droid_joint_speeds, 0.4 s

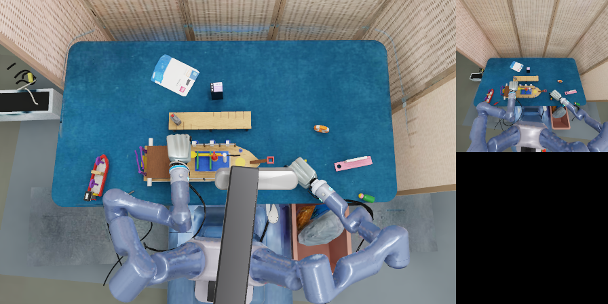R joints 15 -74 11 -83 60 -45 -202, 331 -254 28, -7 2 -100, 53 85 -2, 32, tips -34 80 132, -32 136 132, -28 83 92, -42 84 79, -72 98 93. L joints -47 -109 -37 -126 20 109 102, 371 179 171, -1 -9 -100, 100 5 -1, 39, tips 18 78 125, 15 138 128, 15 85 84, 29 85 71, 58 99 87. Camera 167 9 1422, 17 1 -99, 6 -100 0

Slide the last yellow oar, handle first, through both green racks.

[0.00, -0.10, -0.03, 0.13, -0.03, -0.04, 0.02, 0.67, 0.000, 0.000, 0.000, 0.000, 0.000, 0.000, 0.000, 0.000, 0.000, 0.000, 0.000, 0.000, 0.000, 0.000, 0.000, 0.00, 0.00, 0.00, 0.00, 0.00, 0.00, 0.00, 0.51, 0.000, 0.000, 0.000, 0.000, 0.000, 0.000, 0.000, 0.000, 0.000, 0.000, 0.000, 0.000, 0.000, 0.000, 0.000]
